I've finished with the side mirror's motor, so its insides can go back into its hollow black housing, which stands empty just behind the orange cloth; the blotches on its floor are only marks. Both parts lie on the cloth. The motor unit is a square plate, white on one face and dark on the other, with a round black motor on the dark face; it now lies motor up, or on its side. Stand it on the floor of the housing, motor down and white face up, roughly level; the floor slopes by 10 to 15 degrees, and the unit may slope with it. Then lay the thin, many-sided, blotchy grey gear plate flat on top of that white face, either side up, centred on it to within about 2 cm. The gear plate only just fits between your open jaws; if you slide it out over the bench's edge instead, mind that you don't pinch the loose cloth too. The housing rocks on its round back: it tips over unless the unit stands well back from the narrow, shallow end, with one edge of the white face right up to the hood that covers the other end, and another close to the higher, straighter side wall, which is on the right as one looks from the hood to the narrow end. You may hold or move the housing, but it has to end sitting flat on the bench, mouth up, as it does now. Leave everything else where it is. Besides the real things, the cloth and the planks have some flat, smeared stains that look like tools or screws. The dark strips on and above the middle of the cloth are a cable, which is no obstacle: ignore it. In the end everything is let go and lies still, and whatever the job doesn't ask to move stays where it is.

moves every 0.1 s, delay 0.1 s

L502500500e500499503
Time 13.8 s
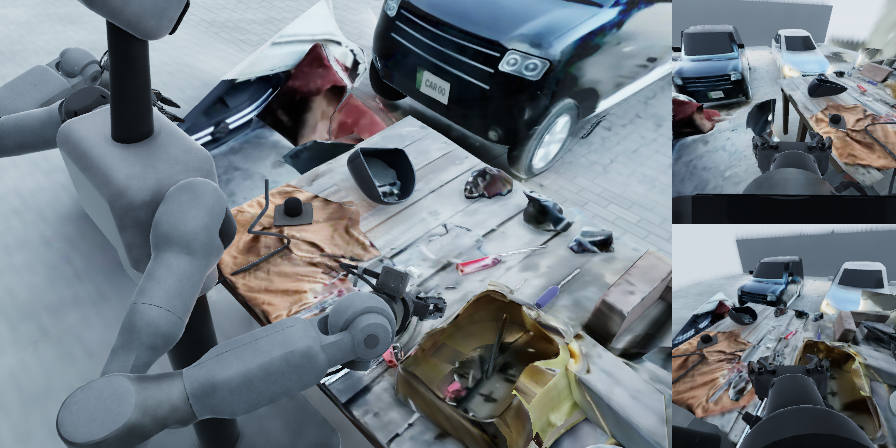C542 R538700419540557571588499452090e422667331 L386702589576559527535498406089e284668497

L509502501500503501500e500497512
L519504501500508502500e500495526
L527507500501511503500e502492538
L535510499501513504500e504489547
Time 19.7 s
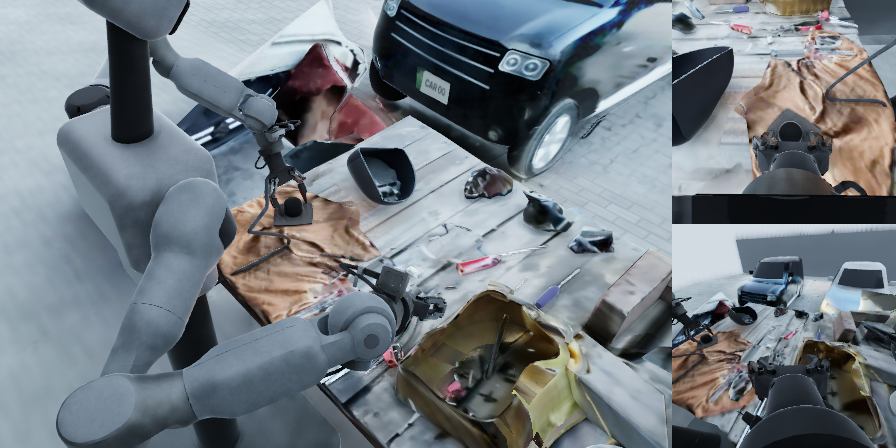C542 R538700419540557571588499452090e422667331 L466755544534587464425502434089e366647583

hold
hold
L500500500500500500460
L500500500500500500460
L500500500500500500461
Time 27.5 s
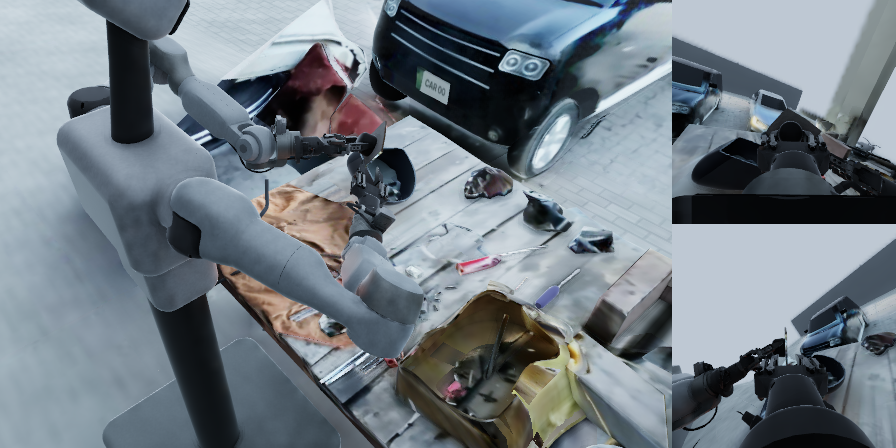C542 R519701526508491599585552498042e514661371 L519695541598505518519468407059e379658582

R502495510
R502496509e501508503
R502496508e500508502
R501497506
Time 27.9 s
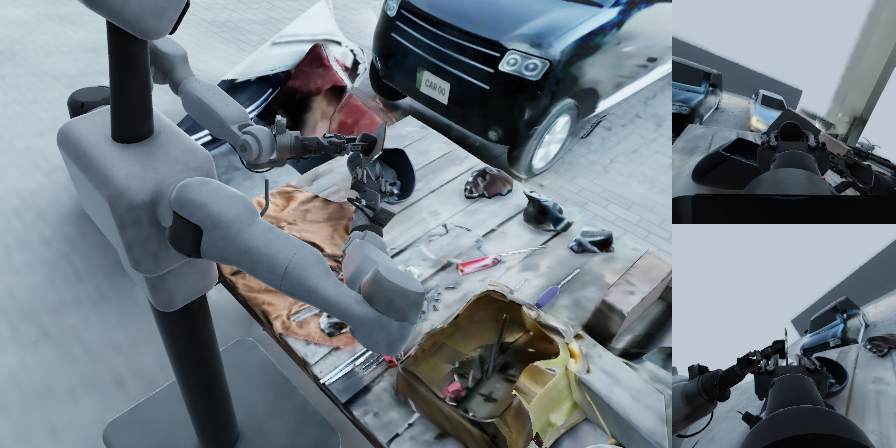C542 R519700529508491599586551498041e515662373 L519695541598505518519468407059e379658582

R501498505
R501497506
R501497506
R501497506
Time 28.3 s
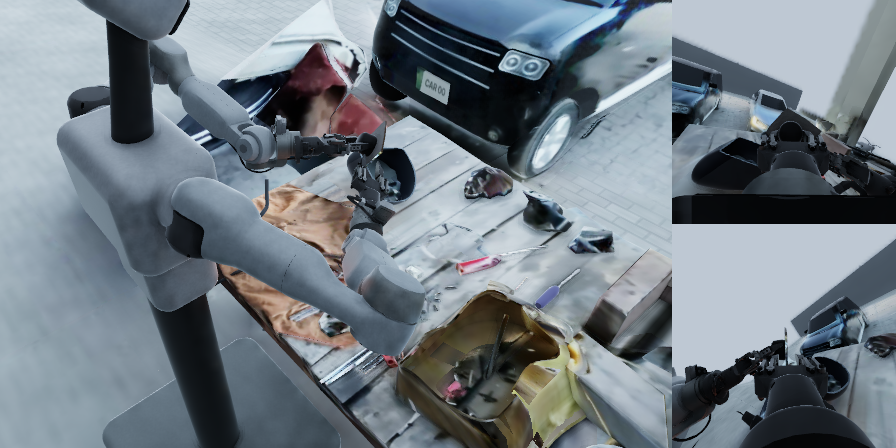C542 R519700531508491599586552498041e515664374 L519695541598505518519468407059e379658582

R501497504
R502496503
R502496502
R502496501
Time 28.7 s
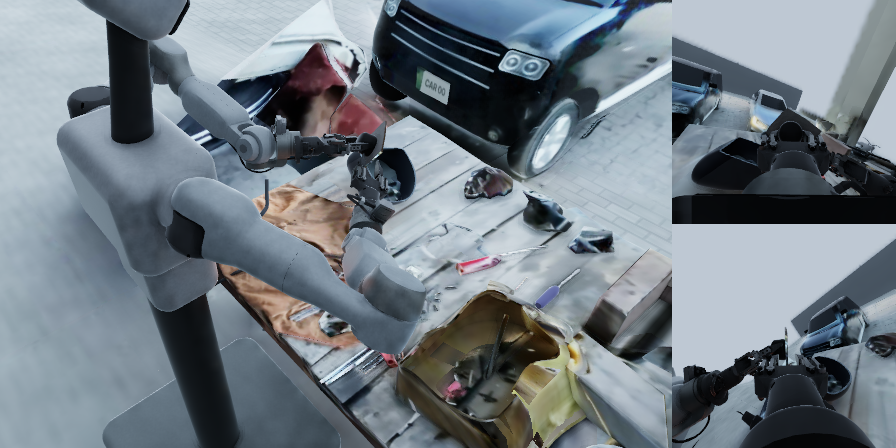C542 R519700532508491599586552498041e515664375 L519695541598505518519468407059e379658582

R502497501
R502497501
R501497501
R500498501
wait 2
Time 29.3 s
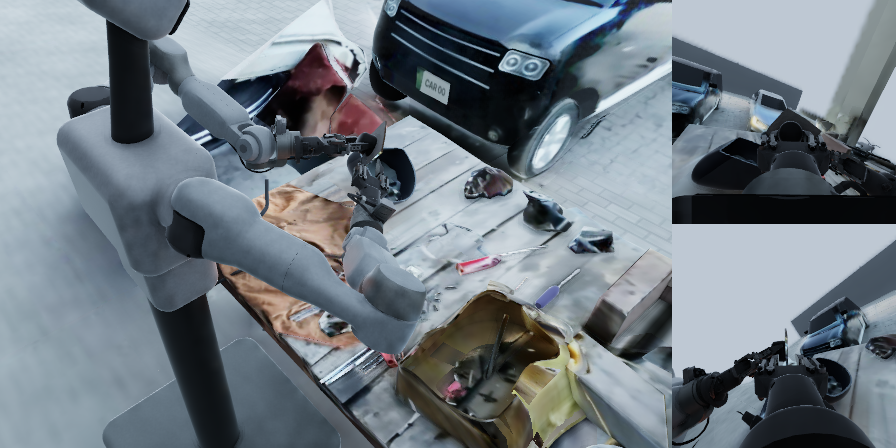C542 R520699532508491599586552498041e515664375 L519695541598505518519468407059e379658582

hold
R500500500500500500460
R500500500500500500460
R500500500500500500470
R500500500500500500490
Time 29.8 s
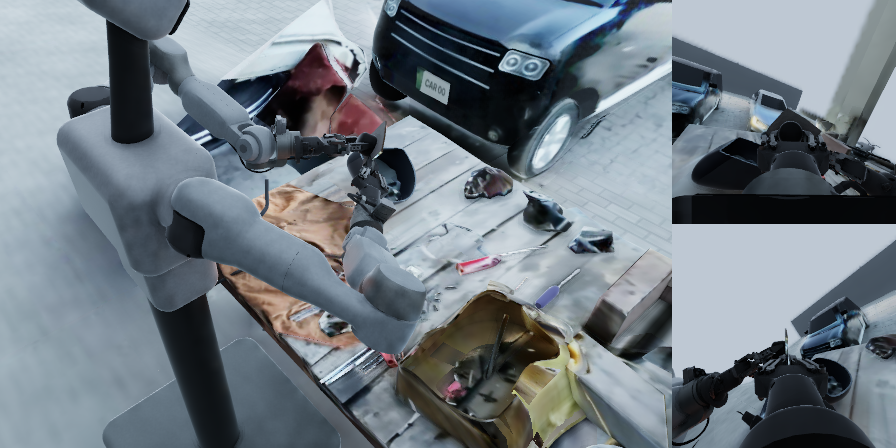C542 R520699532508491599586552498007e515664375 L519695541598505518519468407059e379658582

hold
R500500500500500500495
R500500500500500500495
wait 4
L500500500500500500532
L500500500500500500532
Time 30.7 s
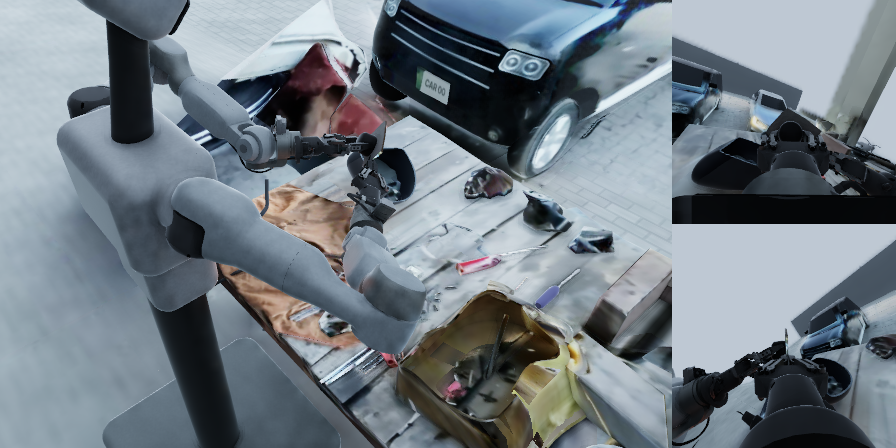C542 R520699532508491599586552498005e515664375 L519694541598505518519468407061e379658582

L500501500500500500526
L500501500500500500508
hold
hold
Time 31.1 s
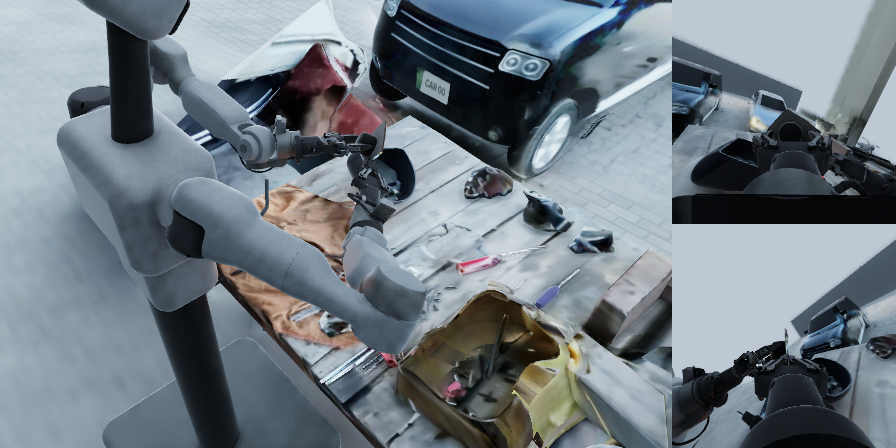C542 R520700532508491599586552498005e515664375 L519694541598505518518468407089e379658582

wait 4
R504500501 L498500499
R508500502500500499496 L496500499
R512501504500499496496 L493500499
R513500505500498493496 L491500500
R514501507499498490496 L490501498
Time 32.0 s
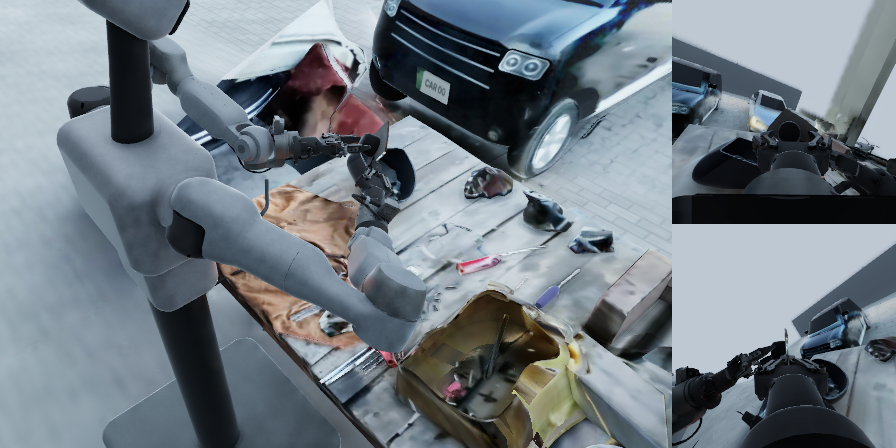C542 R523700533507491599587549499005e516664376 L518694540598505518518468407089e378658582

R512501509499497487496 L490502498e497494501
R509502510499496484496 L491503497499500501500e497494501
R508504510499496482496e503506508 L492502497
R506505510498496482496e503506508 L492502497499500501500
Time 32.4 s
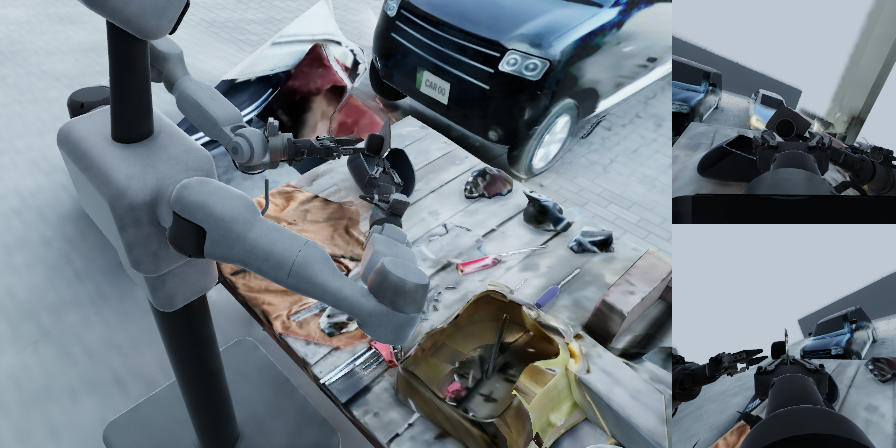C542 R527701536500492600596530503005e518664379 L514695539598505517518468407089e377657583

R507505510498497483496 L492504496498500501500
R507504510499497483496 L492505496498500502500
R508502510499496482496 L492506496
R508504510498496482496 L493505496498500502500
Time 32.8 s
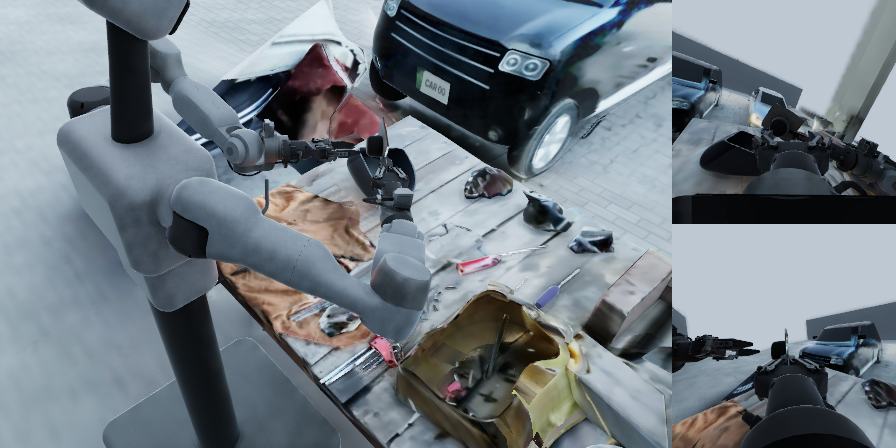C542 R529703540493495600600504508005e519666383 L511697538598507517518466408089e375657583

R507506509498496482496 L493506496497500502500
R506507509498496482496 L493506496
R506507509498497483496e503505510 L494506495498500501500
R507506510499497483496e502505510 L494507495498500502500
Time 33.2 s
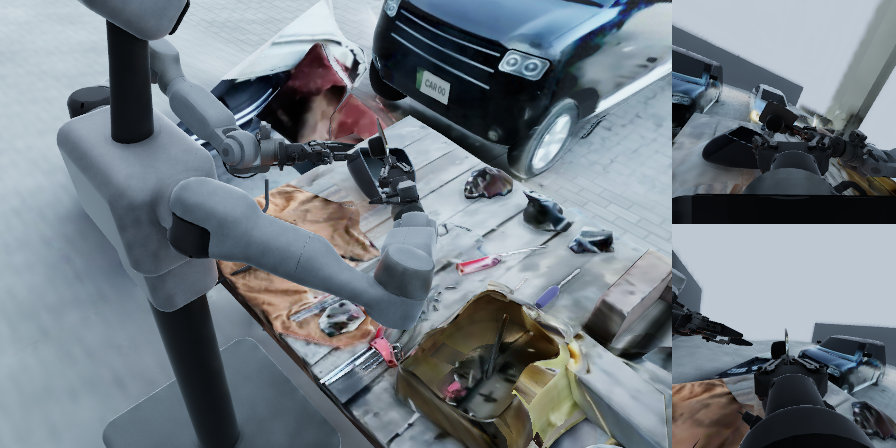C542 R531705544485501599596478514005e521665387 L509699536598509516519464409089e374657583

R508504510499497483496 L495507495497500502500
R508503511499496482496 L495508495497500502500
R508501511499496482496 L496508495497501502500
R508503511499497482496 L496508495498501502500e502496500
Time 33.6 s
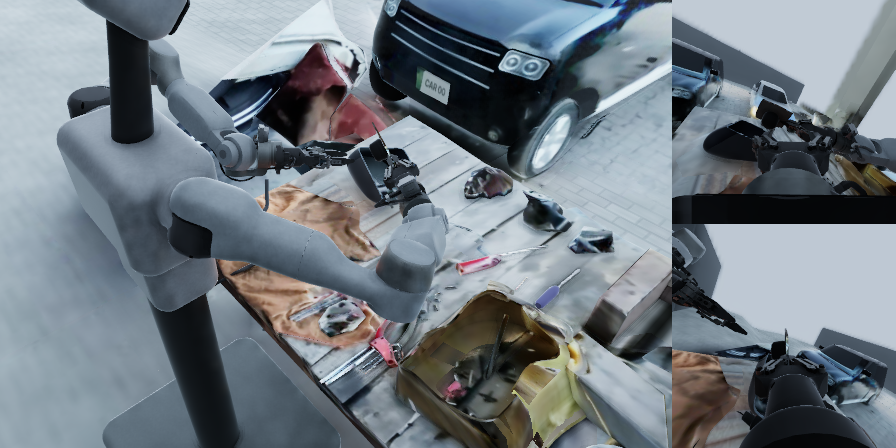C542 R533707547481507598586454520005e522666391 L507702534598512516519461410089e374658583

R507504510499497482496 L496508496498500502500e503496500
R506506509498496483496 L498505496
R507506509498496483496e502503511 L498503497498500501500
R507505510499496482496e502504510 L498503498
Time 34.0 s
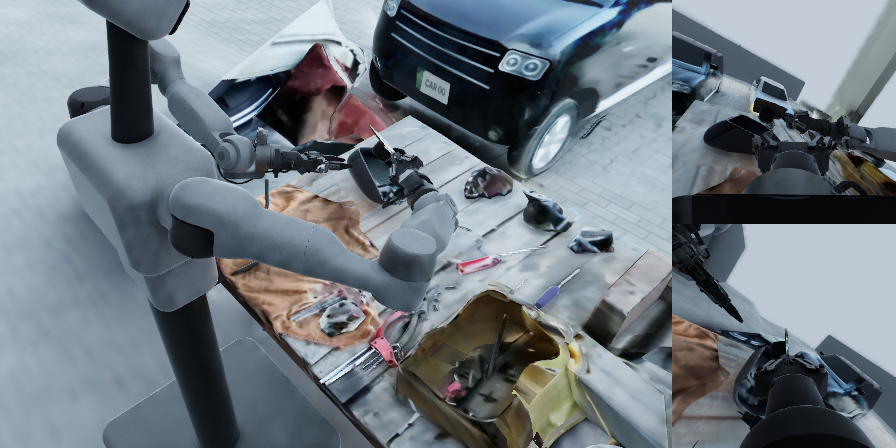C542 R535709551478515596570434526005e523665396 L506704532598515515520459411089e375658583

R507502511499497483496 L499502498
R507502511499497483496 L499502499499500501500
R508499512500496482496 L499502499
R507501511500496483496 L499501498
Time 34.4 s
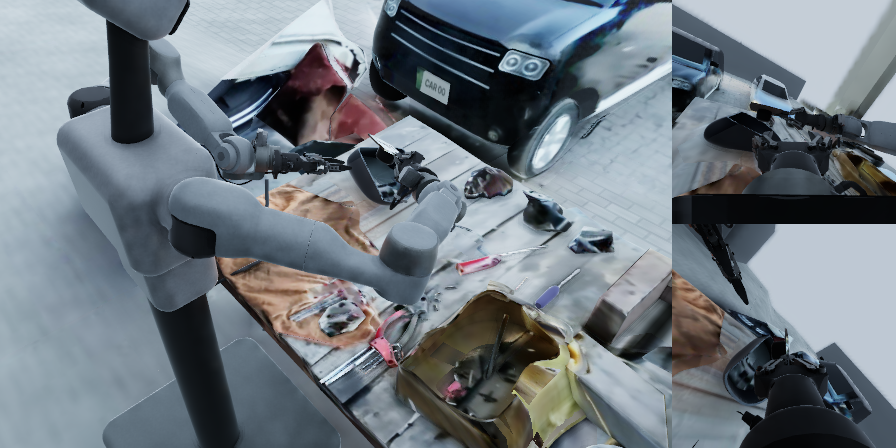C542 R537711554477523595549419532005e524665400 L506706531598516514520458412089e375658583

R506503510499497485496
R503503506499498490496 L499501499
R503503505499498490496 L499502499
R504505505499498489496 L499502499499500501500
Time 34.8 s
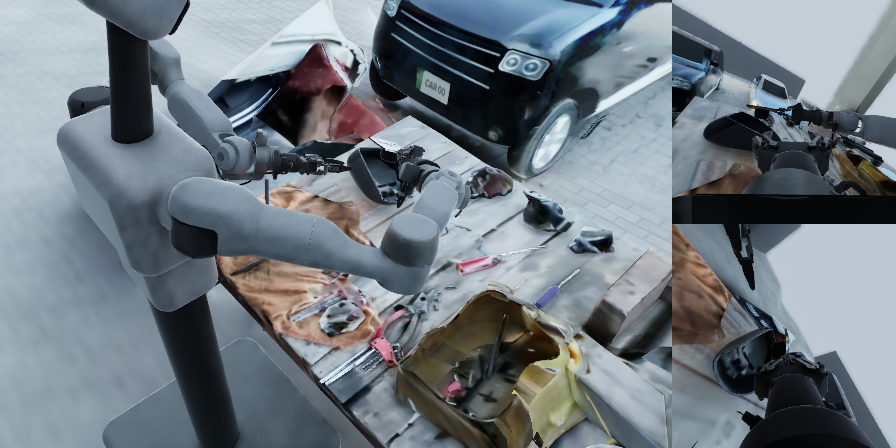C542 R539711558478528593530411534005e525664404 L505706531598516514520458412089e375658583

R504504506499498490496
R502505506499499493496 L499501498
R500505505500500495496 L499501498499500501500
R499505503500500497496 L499502498
